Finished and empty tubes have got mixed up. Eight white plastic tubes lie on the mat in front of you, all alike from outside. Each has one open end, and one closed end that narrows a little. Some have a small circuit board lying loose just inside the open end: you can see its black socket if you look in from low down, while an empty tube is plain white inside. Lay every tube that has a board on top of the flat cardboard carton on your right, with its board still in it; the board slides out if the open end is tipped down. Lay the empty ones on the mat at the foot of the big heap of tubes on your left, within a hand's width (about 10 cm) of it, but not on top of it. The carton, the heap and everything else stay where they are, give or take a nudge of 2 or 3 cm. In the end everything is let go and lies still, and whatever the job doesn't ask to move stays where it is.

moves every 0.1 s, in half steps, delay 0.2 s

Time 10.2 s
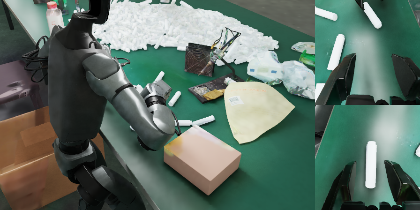C538 R482666431462588528560501580040e498621374 L470662457539564434410514460045e406636489

L538516522530522524500
L538516522532522521500
L543516522533522519500e600458532
L546514523533522514500e593450524
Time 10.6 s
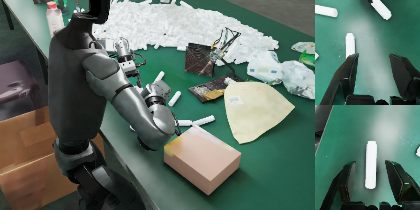C538 R482667431462588528560501580041e498621374 L478662460522579443403510478042e426636499

L546514525533522514500
L546514523532524512500
L551510523534526508500
L556508531535524502500e569450492
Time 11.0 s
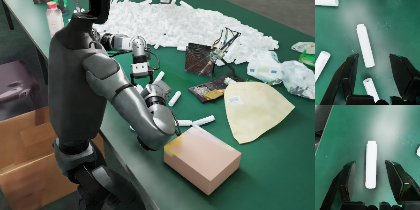C538 R482667431462588527560501580041e498621374 L487663463508590458400506495042e443628503

L558506531536524500500e564446488
L555506528534524499500
L555506523531524500500
L552502526529520496500
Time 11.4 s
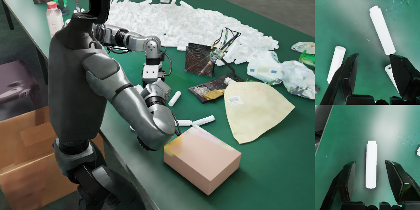C538 R482667431462588527560501580041e498621374 L495665468500598478401503513042e455620501

L547496526525516495500e537462480
L543494522521514493500e530460484
L539494515517512493500
L537498512516512495500
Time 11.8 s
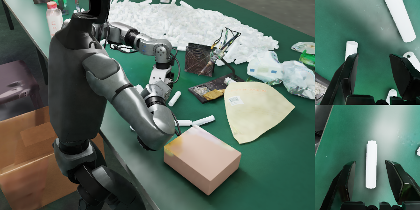C538 R482667431462588527560501580041e498621374 L503667471498600495404500527042e463616497

L540494513518514491500
L543490517517512488500
L539490515514510489500e520474483
L536488513512508490500e517472484
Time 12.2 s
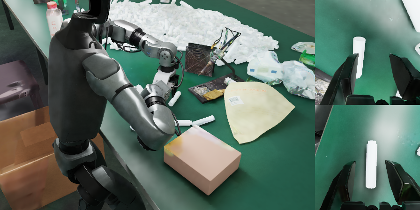C538 R482667431462588527560501580041e498621374 L507669472499600504407498536042e467613494

L525488508507504495500
L522492505505504494500
L527488505506504492500
L530486506509506491500
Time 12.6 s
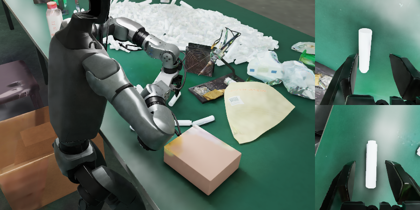C538 R482667431462588527560501580041e498621374 L510669474502599510409497541042e469611492

L531486509509506491500
L527486509506504492500
L523484507504500491500
L521482504504500493500
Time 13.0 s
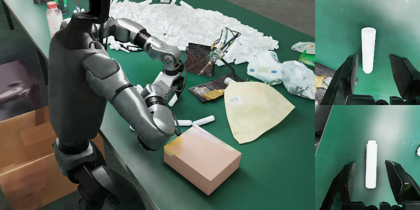C538 R482667431462588527560501580041e498621374 L511670474503599513410497544042e470611490

L520480501502500492500
L517480502501498494500
L516480504501498494500
L514486503
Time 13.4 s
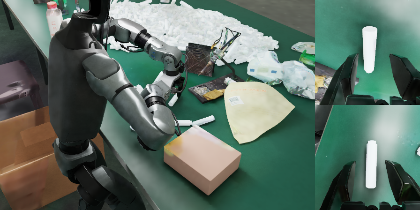C538 R482667431462588527560501580041e498621374 L512670474504599514411497545042e470611490

L511490501
L504494500
L502498496
hold
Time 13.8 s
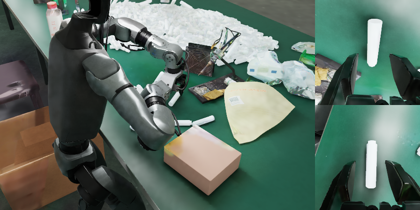C538 R482667431462588527560501580041e498621374 L514668475506599515410499544042e471610490

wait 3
R504516502500502500500 L499512502
R507530504500504500500 L501526503
R504538504 L500536504
R503536504 L496538507
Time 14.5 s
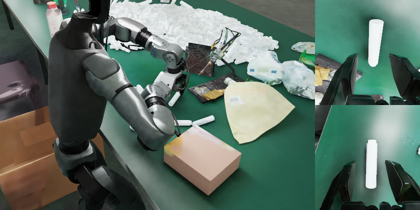C538 R483668431462589527561502579041e497621374 L514669475507599515410500545042e471611489

R501526503 L496530507
R501518503 L496522504
R498510504503500499468 L496514503502498501467
R496504503502500501468 L495510502502498501467
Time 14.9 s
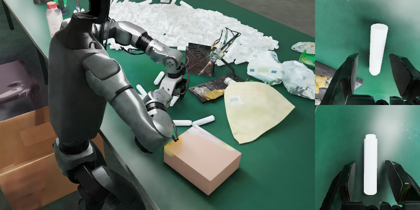C538 R483674431463589527562502578041e496623374 L515673475507599514410500545042e471613488

R496500503502500501481 L495508502502498501481
R498498504502500501493 L494508504501498503493
R498498504502500501493 L494510504501500503493
R498498504502500501493 L495506502499500502493
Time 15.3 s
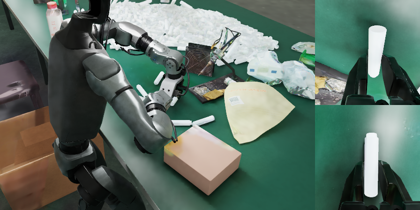C538 R483675431463589528562501578017e496624374 L515674475507599515410500544017e471614488

R498484504 L496492500
R499470502 L496478500
R497448501 L497452501
R500434500 L503430499
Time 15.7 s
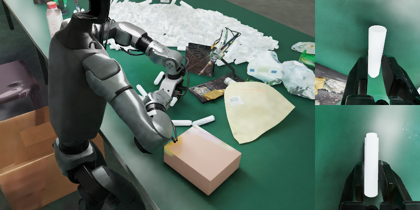C538 R483674432463589529562501578017e496623374 L514674475507599515410499544017e471613488

R499452502 L503448495
R498478499 L501474494
R500496500 L503490495
R500498500 L504490497
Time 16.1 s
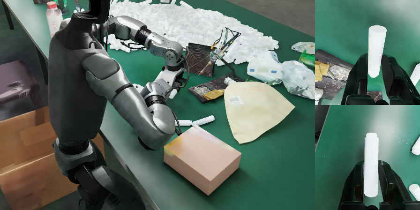C538 R483665432463588529562500578017e498621374 L514666476506599516410499544017e470609490

L505490498
L505490498
L503494499
hold
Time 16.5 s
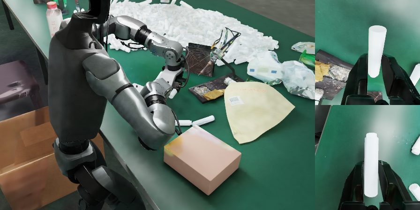C538 R483665432463588529563501578017e498621374 L514666476506599515410499544017e470609490

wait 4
R517490497498498504490 L487496521500492500490
R535482493496496504490 L476492539499486497490
R554476491495496506490 L461492554499480497490
R560474488494498508490 L456496556497478496490
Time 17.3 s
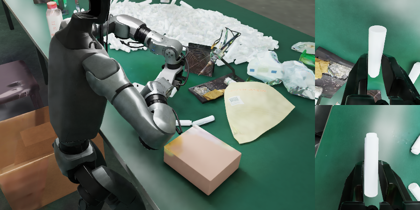C538 R485664432462588528562502579017e498620374 L513664478507599516409500541017e469608492

R562472488494498508490e520460505 L453500553496478498490
R566474484494500508490e518456505 L455502554497478496490
R566476480496500509490 L454502555497478496490
R564480476496502509490 L452504559497478496490e451486531
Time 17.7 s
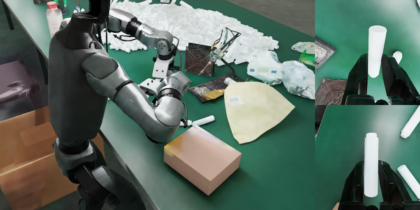C538 R495659430459588523560507580017e501615375 L506663490506598516404502527017e461606501

R549484482 L468504538496484498490e466486519
R555482480499504502490 L465506538498484499490
R560480474502506501490e508470502 L461506550498482499490
R573476470503508499490e509464504 L452506565501476498490
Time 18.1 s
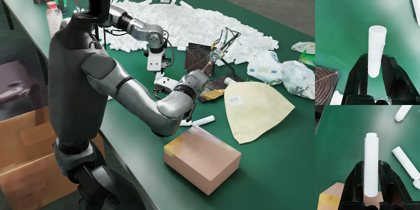C538 R504656426455587520559513580017e503611376 L499662500507598516401504514017e452604506

R550482476 L463510542500484500490
R545488473503508499490 L464510540498484499490
R553486466504510497490 L461508552498482499490
R567482460505512494490 L450508564498476499490
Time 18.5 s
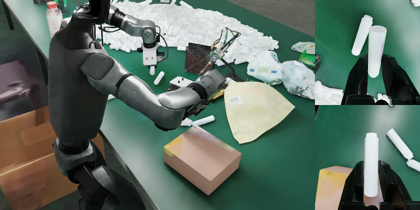C538 R514654421455587522561512578017e504606376 L492662510507598518400507501017e445603509

R551486470504510496490 L465508547498484499490
R541494467504510496490 L466508546498482499490
R539494466505512494490 L461508554499480497490
R548490462507514490490 L452508568499474497490
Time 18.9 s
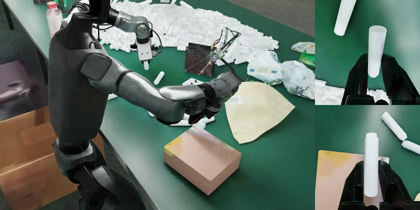C538 R523651416459587525565509575017e505603377 L486662520506598518401508488017e438602510

R539490472506512492490 L464508549499482497490
R531500478505508494490 L465508547501482498490
R526510479504508496490 L459508555501478498490
R526514479505508494490 L450508569501474498490
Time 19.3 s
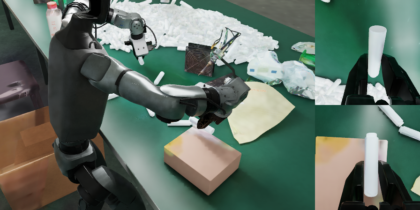C538 R529651411463588530569505572017e505602377 L479662529506598519403510476017e433601510

R521508486504508496490 L462508553498480499490
R515510492503506495490e504496506 L462510553499482497490
R511514496502504496490e505496507 L457512559501478498490
R507520495 L450512564501476498490
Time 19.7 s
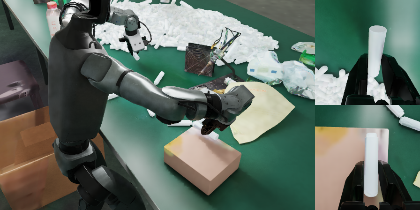C538 R532654408465588532571503570017e506604378 L473662539505598520408512464017e431601510

R506522492 L452518563501476498490
R506520496 L455528558501478498490
R507518495 L469540540500484500490
R507516495 L477544524500490500490
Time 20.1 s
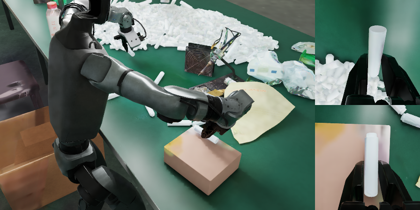C538 R532657408465588532571502570017e507604379 L466664550504598522413514452017e431603510

R509508496499504497519 L486540511
R507502495499504497519 L486536506
R507500495499504497514 L487530504
R510500498502506496500 L485526504
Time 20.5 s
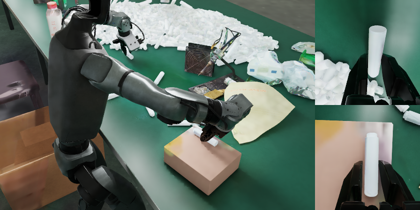C538 R532660408465588532571502571027e507606380 L465670553505598522416516448017e434607510

R508486497e502480501 L485518504500498504520
R509470496e501470498 L486514502500498504520
R502446496 L486510502500498504514
R498434495 L484510501
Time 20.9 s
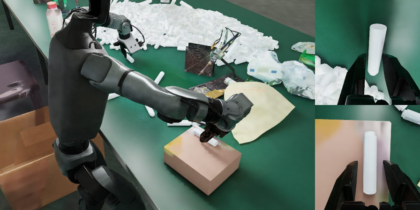C538 R533658408467588533572501570035e507604380 L465673554505597522416516448028e435609510

R482454522508500506506 L483500498
R467484553519500512506 L483490498
R456502570526498515500 L486482497
R473500549520500510500 L489486499
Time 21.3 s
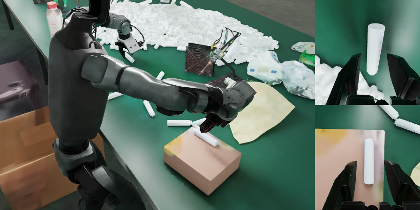C538 R531650410465587535572501570039e506598378 L464673554505598522416516448035e434609510

R473502549518502509500 L491478500
R467508557518504509500 L493464501
R457514568521504511500 L492454503
R469510549516504508500 L491468500e485494499
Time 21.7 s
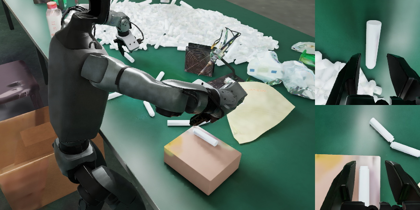C538 R525651419459580544571498570040e506599378 L464669553505598521416515447035e432607511

R468508551514506507500 L508484484500510504506e487498500
R464510558513508509500 L525492468500520504506
R453516566515510510500 L537490458500526504500
R467512548510508507500 L524494470500520504500
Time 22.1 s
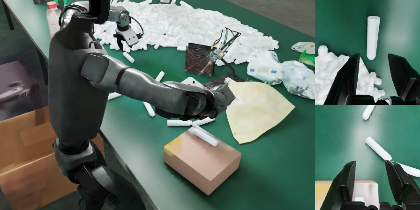C538 R518654428456573552573496568040e506600378 L464663552504598521415514450039e430604511

R468512546508510506500 L522498469500520504500
R462516553508514506500 L527500464500522504500
R453518562510516507500 L535502457500528504500
R466514546506512505500 L527502469500520504500
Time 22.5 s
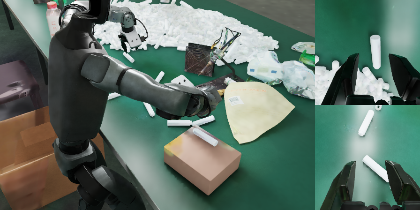C538 R511656438456567559577495564040e506602379 L470662545505598519408512462040e430604510

R464514545503514504500 L529504465502522505500
R461518550501520503500 L535504457501528507500
R454518551502520505500 L538504452501530507500
R466514541501516503500 L541506449501532507500
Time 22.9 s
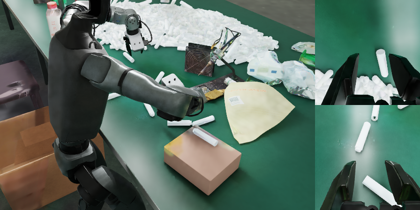C538 R503660447459564565583496556040e507604380 L476663538506598518404510475040e432604511

R475510532501514503500 L546508445501536507500
R483508521499510502500e500520504 L537506454501530507500
R484506519499510502500e500520504 L537506454501530507500
R487502522500510500500 L542508447501534507500
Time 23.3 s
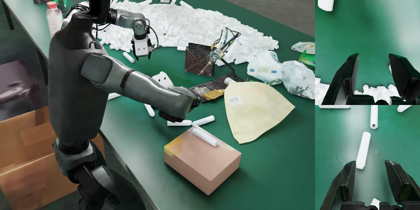C538 R497663453464563568588498548040e508607383 L484663529506598516400507495040e437604510

R490498520501506498500 L535508457502528505500
R488502519500508500500 L523506471503520504500
R487504522502510501500 L521504477503518504500
R480506526501510503500 L524504474503518504500
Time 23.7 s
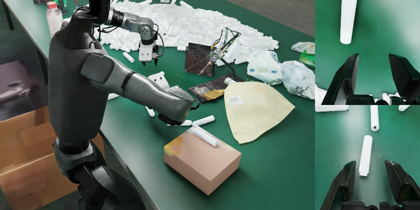C538 R495665456467564569590499543040e508610384 L490665520506599515401504513040e443606509

R479508523499512502500 L522504478503516504500
R478510521496512503500 L519504480503514504500
R479512519496512503500 L519504480504514502500
R487508513497508501500 L513502488502510501500
